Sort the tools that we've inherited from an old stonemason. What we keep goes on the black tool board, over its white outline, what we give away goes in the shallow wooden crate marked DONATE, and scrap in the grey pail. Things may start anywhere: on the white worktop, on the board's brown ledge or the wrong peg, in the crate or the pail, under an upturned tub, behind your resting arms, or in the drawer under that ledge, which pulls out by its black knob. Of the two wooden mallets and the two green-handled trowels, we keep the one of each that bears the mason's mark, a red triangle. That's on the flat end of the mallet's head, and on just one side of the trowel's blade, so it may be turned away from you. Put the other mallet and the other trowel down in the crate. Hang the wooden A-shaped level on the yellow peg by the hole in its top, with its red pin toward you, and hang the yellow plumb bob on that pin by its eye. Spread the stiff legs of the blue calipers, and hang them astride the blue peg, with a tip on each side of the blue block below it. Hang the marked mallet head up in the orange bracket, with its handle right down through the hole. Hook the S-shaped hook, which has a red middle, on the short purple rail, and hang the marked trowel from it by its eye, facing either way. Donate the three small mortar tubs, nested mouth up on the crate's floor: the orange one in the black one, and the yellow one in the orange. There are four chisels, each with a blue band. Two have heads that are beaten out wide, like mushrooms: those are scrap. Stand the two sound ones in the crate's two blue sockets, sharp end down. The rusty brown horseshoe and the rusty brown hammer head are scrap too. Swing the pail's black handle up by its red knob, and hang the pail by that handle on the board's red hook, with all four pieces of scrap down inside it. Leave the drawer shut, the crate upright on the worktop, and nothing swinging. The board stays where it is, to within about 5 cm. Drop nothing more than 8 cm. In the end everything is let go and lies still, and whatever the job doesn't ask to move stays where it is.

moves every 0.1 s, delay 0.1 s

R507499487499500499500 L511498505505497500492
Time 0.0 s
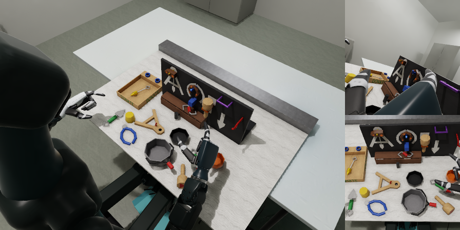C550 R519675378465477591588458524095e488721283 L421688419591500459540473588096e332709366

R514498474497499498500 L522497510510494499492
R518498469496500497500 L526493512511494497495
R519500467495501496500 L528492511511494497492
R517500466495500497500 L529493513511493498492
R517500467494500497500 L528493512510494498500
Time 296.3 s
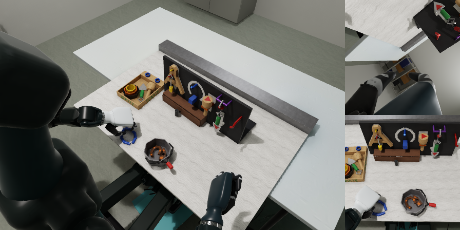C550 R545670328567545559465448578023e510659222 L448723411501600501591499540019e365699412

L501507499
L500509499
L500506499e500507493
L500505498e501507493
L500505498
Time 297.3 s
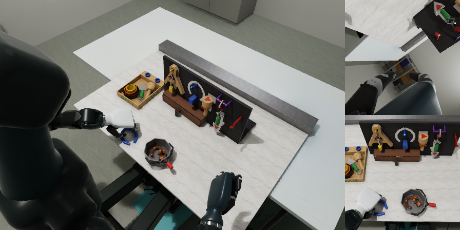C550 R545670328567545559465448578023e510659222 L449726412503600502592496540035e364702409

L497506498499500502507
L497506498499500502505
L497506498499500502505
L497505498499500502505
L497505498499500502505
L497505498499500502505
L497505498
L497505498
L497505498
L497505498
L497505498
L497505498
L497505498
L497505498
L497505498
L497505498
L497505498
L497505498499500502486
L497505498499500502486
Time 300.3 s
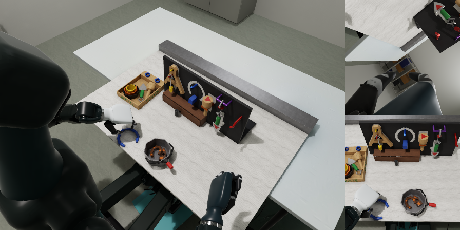C550 R545670328567545559465448578023e510659222 L447718410498600499591503540038e369698414

L504491501502501497500
L505491501501501497500
L504491501501500497500
L503494501
L502496501
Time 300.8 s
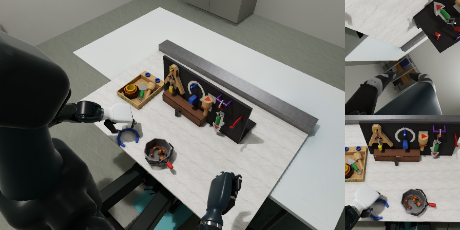C550 R545670328567545559465448578023e510659222 L448716410499600499592502540038e369697414

L501498501
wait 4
L489500493494503497500
L480501487489506495500
L476504491491504498500
L478508493491502499500
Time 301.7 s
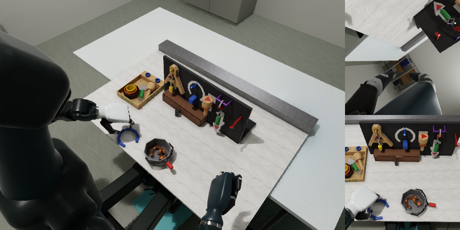C550 R545670328567545559465448578023e510659222 L445714408505599491593499536038e363696414

L483507491490502497500
L482508492490501498500
L487507496494500500500
L492510499
L497510497498500500500
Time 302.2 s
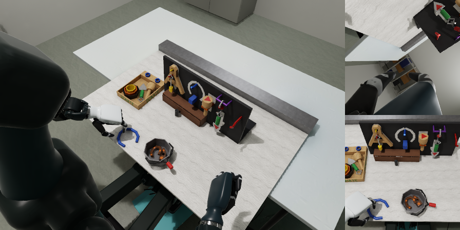C550 R545670328567545559465448578023e510659222 L439716405509597479594498533038e351694411

L497512497
L497512497
L497512497498500501500
L498511496
L498509496
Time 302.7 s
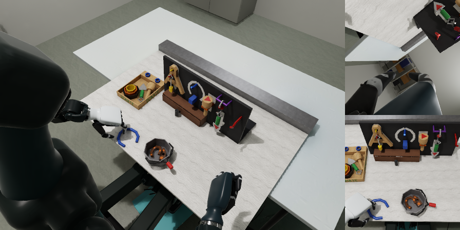C550 R545670328567545559465448578023e510659222 L439719405510597478594498534038e349695409

L499506496
L499504497
L499503498
L499503498
L499503498
L499503498
L500502498
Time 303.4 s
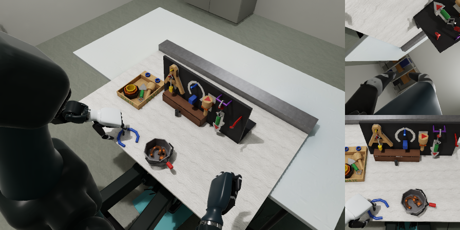C550 R545670328567545559465448578023e510659222 L438721404509597477594499534038e348696408

hold
hold
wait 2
L500507500
L500514499
L499517497
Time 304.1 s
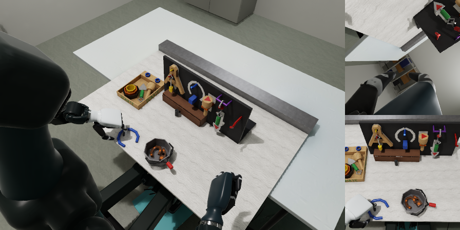C550 R545670328567545559465448578023e510659222 L438722404510597477594499534038e348697408

L499515496
L499511497
L499507499
L499504500
hold
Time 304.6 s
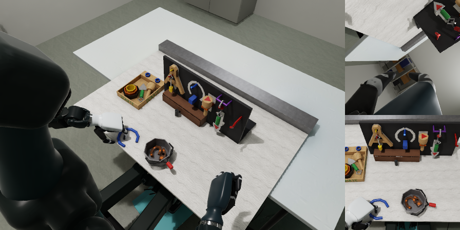C550 R545670328567545559465448578023e510659222 L438727403509597477594499534037e347699405

L499502500499500500464
L499502500499500500464
L500500501500499499488
L502499502500499499493
L502499502500499500493
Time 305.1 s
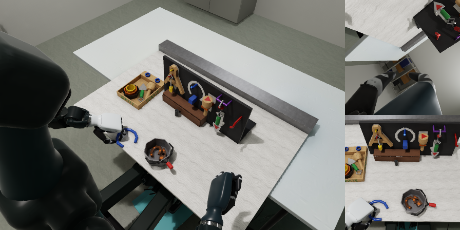C550 R545670328567545559465448578023e510659222 L437728403509597476594499533011e346698405

L502499502500499500493
L501488501
L501476501
L502468501
L504464504
L503475504
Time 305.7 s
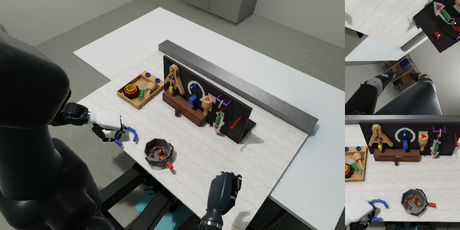C550 R545670328567545559465448578023e510659222 L437721402507596475594502534011e348697407

L503487503
L501496502
L500497501
L500497501
L500497501
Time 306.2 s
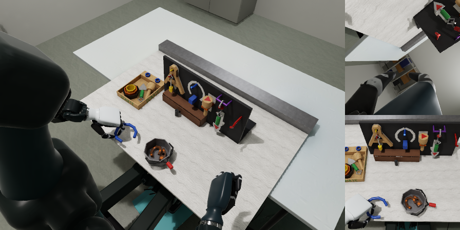C550 R545670328567545559465448578023e510659222 L438717402509597476594500533011e349695410

L500498501
hold
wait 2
L512495505506503495493
L523490511512505490493
L530487513515506488493
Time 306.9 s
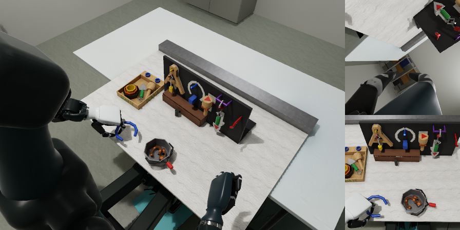C550 R545670328567545559465448578023e510659222 L440715405512597481595494532011e350695410

L530489512515506489493
L531489511515507490493
L530489511515507490493
L530488512516507491493
L529489511516507492493
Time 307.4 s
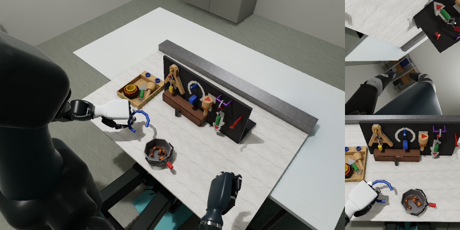C550 R545670328567545559465448578023e510659222 L454709412530595506594469517011e356697411

L529489511517507492493
L529489511517507492493
L528490510516508494493e514486516
L528490510517508495493e515481520
L526488513519507495493
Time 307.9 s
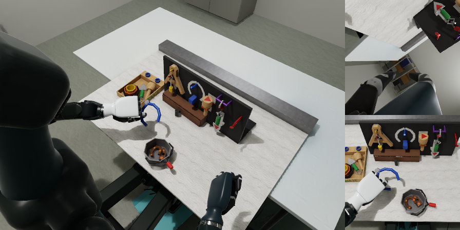C550 R545670328567545559465448578023e510659222 L467703417545585528589455495011e363696414

L526488514519507496493
L525490512518507497493e517483516
L525491511518507497493e518480517
L525489511519508498493
L524489513520507499493
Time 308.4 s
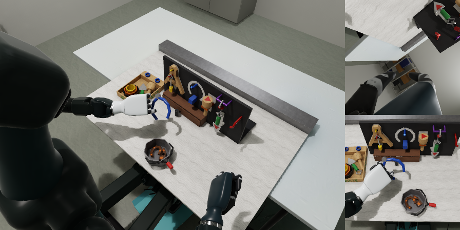C550 R545670328567545559465448578023e510659222 L479698423555569547584454470011e371688422

L524489513520507499493
L524490511519507500493
L524491510519507501493e522477513
L525490510519507501493e523474513
L524489511520507502493
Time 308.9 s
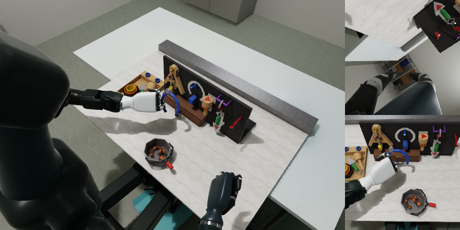C550 R545670328567545559465448578023e510659222 L490692429562551560578467447011e379680427

L523489513520506502493
L523489512520506503493
L523491511519506504493
L522492511518505505493
L520493511517504505493e522475505
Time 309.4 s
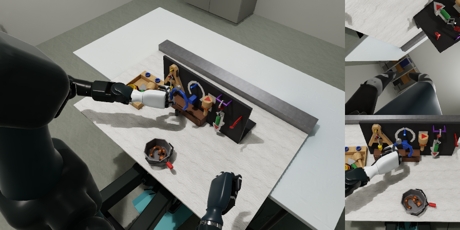C550 R545670328567545559465448578023e510659222 L500687435567532567573490433011e389671430

L513496506510503503493e515481504
L511497506507502502493
L510499507505502502493
L508500505504501501493
L507500504
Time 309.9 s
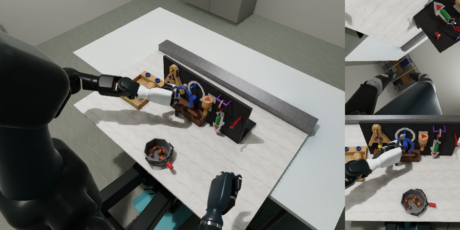C550 R545670328567545559465448578023e510659222 L505686439567526569571503430011e395664431

L507501504
L507501505
L507501505
L507501505
L507502504
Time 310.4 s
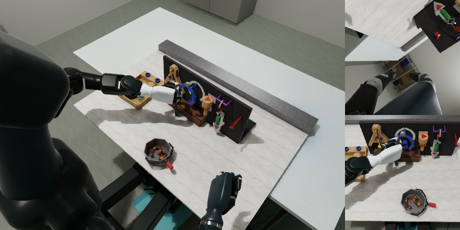C550 R545670328567545559465448578023e510659222 L508685441567525570571503430011e398664431

L505501503
L503501500e504496500
L502501499
hold
hold
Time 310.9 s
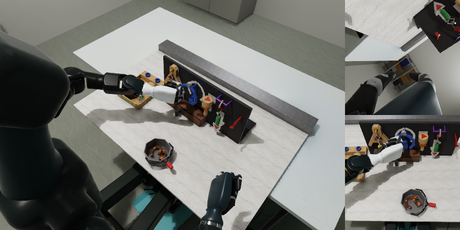C550 R545670328567545559465448578024e510659222 L510685442568525569570504429011e400663431

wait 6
L502500500
L504501500500499499493
L507501504
L509502506
L509502509
